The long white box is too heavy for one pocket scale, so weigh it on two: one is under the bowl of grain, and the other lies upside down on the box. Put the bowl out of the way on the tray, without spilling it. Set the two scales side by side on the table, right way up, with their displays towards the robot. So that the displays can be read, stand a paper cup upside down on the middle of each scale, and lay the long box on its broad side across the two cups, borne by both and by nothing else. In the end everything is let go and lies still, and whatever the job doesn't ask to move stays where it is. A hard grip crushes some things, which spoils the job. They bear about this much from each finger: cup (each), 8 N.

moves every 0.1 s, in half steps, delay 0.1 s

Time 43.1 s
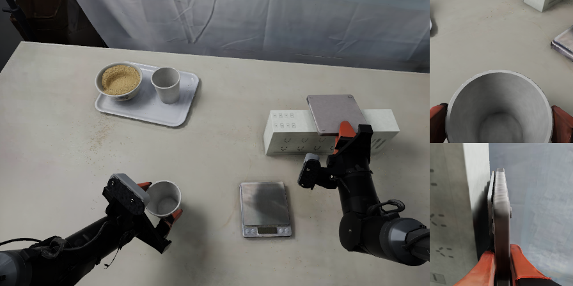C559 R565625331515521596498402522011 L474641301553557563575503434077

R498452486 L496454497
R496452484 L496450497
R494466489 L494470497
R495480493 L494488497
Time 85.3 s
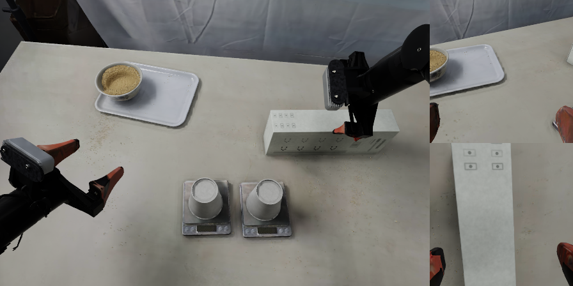C559 R562623342480594529501471596099 L447615311549538578584502446094

R510506499494496503500
R505506495494498503500
R501504494
R501504494
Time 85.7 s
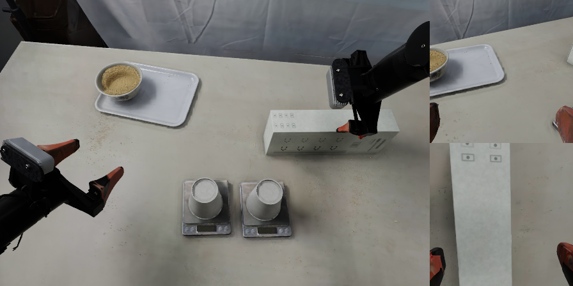C559 R563624343480594528500472596099 L447615311549538578584502446094

R501504494
R501504492
R501504494
R501502496
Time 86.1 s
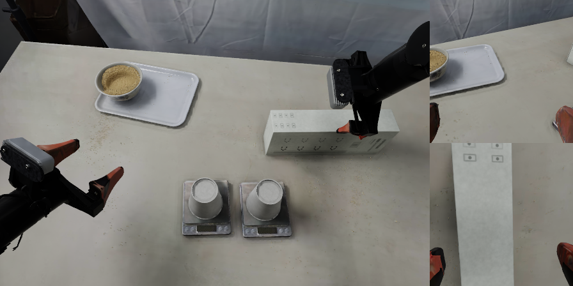C559 R564624342479594527500473596099 L447615311549538578584502446094

hold
hold
hold
hold
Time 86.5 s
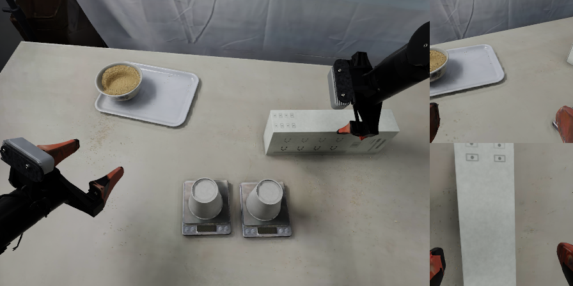C559 R564624342479594526500473596099 L447615311549538578584502446094

R500528498492500499500
R502554498486500500500
R502572498482500500500
R500576498482500498500
R500566500486500498500
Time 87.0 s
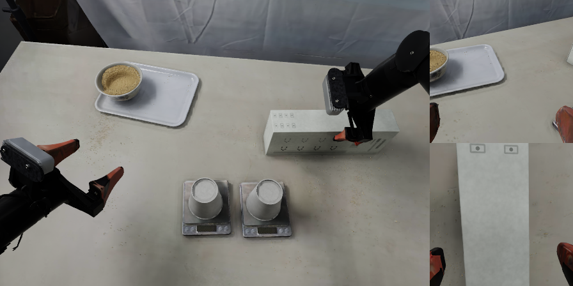C559 R564633341478596518500481598099 L447615311549538578584502446094

R500556500488500498500
R500548502490498497500
R498544502492498497500
R498528502496498499460
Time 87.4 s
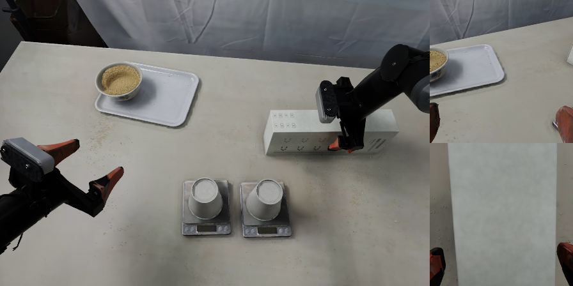C559 R564644341478597510501490599099 L447615311549538578584502446094

R498514500498498498460
R498502502500498498461
R498498502502500498480
R498500502502500498485
